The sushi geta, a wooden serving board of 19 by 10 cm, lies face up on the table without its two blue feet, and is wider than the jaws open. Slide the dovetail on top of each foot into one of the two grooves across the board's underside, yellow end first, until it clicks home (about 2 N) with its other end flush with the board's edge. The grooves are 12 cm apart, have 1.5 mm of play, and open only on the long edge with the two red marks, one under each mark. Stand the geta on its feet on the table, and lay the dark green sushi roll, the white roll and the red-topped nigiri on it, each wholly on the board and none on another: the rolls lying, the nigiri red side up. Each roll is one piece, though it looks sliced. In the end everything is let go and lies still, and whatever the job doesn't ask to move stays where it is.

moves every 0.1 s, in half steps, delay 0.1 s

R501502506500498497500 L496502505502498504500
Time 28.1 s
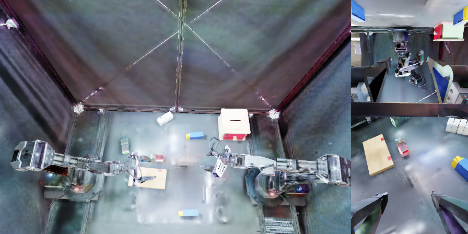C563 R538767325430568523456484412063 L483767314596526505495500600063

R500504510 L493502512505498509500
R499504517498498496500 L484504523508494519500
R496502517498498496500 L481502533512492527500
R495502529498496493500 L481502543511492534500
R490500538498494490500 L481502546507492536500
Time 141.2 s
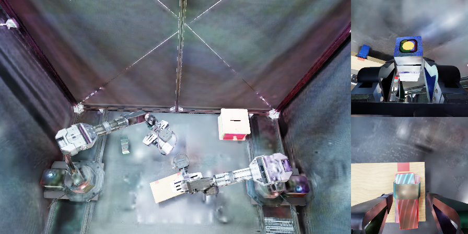C563 R516790307493595531405503468048 L490781347538586467564502577036

R500424497 L504498473501508498490
R514428496498498506500 L507498449500516500490
R529428495 L511500429499522502490
R537430496 L510502421499524502490
R555448495499498502507 L509500415499526502490
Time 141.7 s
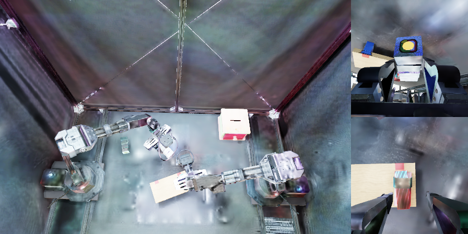C563 R521775307490595530405500468048 L493779337535586463573500569036

R569464497500498500507 L506502415499526502490
R578470496 L507502411497528503490
R552480496 L504504437499520502490
R554486497500500500507 L506504438499520502490
R562488499500500500507 L511502432499522502490
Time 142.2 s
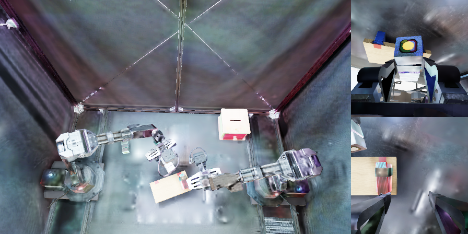C563 R534769306490595530406500467057 L495778322528586457583501555036

R574488498 L514502419499526502490
R551492497 L510506439500520503490
R537496499 L509516441500520503490
R528498500 L509522443500518503490
R527498501 L511524442500520503490
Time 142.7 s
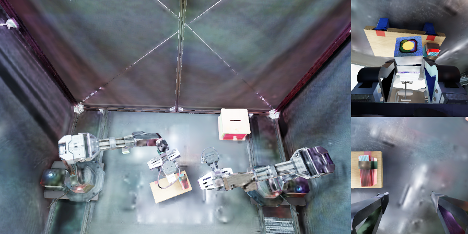C563 R545766306489595530406500467060 L498778309521586454591500542036

R520500498 L507522449499516504490
R511502499 L505528468499510504490
R504502498 L503534480500508503490
R504504498 L503534484500506503490
R504504498 L501532486
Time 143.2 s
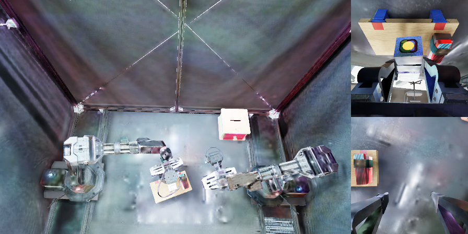C563 R547766306489595530406500467060 L499781302517586453594500534036

R501504498 L500530484497504503490
L497526488
L495528491
L493532492
L491536492499500507490
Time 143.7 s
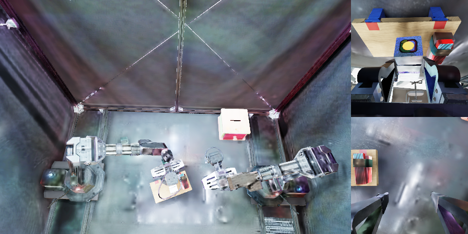C563 R547766306489595530406500467060 L500783301518586452595499532036

L489532491499502507490
L491526492
L488524493
L491520492
L491520492
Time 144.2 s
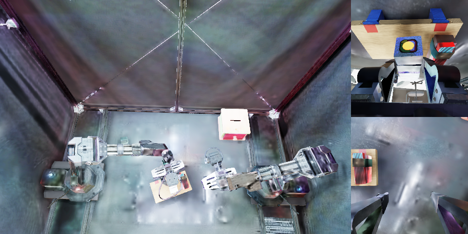C563 R547766306490595530406500467060 L501785301517586452595499532036

L491520492
L491516495
L493510497
L496506499
hold
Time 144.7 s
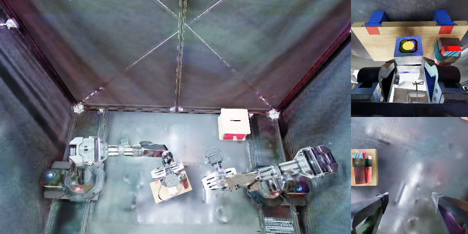C563 R547766306490595530406500467060 L499787300515586452595502532036

hold
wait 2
L501508498
L503514497
L501520498
L500518497
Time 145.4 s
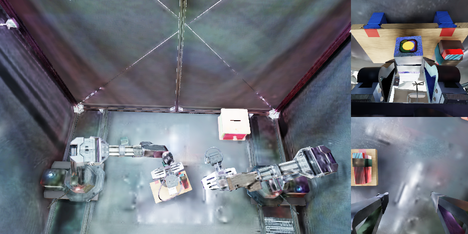C563 R547766306490595530406500467060 L499789300514586452595502531036

L500510500
L501504498
hold
hold
L501498498498498499514
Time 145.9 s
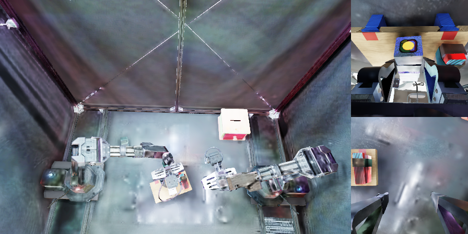C563 R547766306490595530406500467060 L499791300514586452595502531036

L501498498498498499514
L500488500500500500510
L499476502
L495452509
L495428516
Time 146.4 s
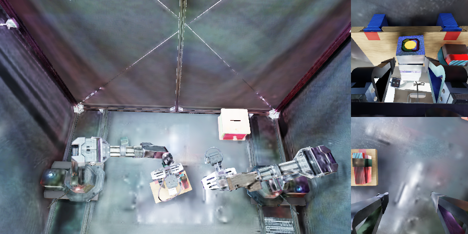C563 R547766306490595530406500467060 L498790299512586451595504531049

L485428542505498497500
L473440563508498496500
L475454567508496496500
L467472571507498498507
L457486570507500501507
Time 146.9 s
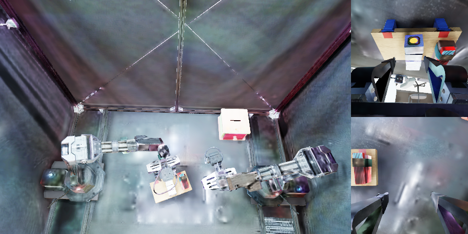C563 R547766306490595530406500467060 L493780308513588454595502530052

L452492579509498502500
L467492558507498501500
L467496558507498501507
L461500561507500501507
L453502575507500501500
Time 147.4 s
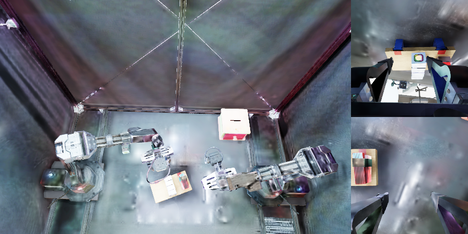C563 R547766306490595530406500467060 L485780320511590458596502529061

L464500558507498501500
L463502555507498501500
L459504557507500501500
L452508572509500502500
L462504560506496502500
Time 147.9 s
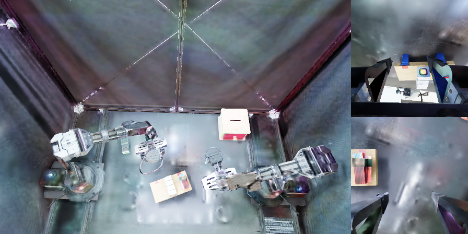C563 R547766306490595530406500467060 L476782333510592463596501528061

L461506556506498502500
L457510557507500501500
L448512568509500502500
L460508553506496502500
L459508552506498502500
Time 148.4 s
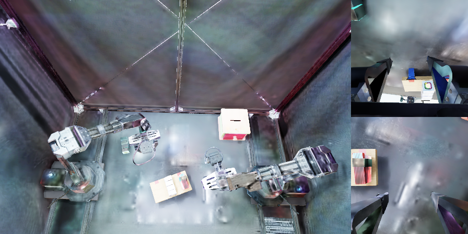C563 R547766306490595530406500467060 L468784345508594466596501528061

L452512554507500501500
L443516565509498502500
L456510552506496502500
L459510542506498502500
L461510536506500502500
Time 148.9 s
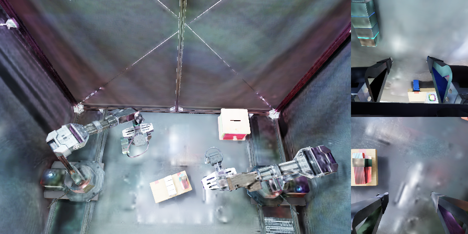C563 R547766306490595530406500467060 L460787354507595470596501526061

L460512534
L462510534504498501500
L469506529
L475504521504498501500
L478504518
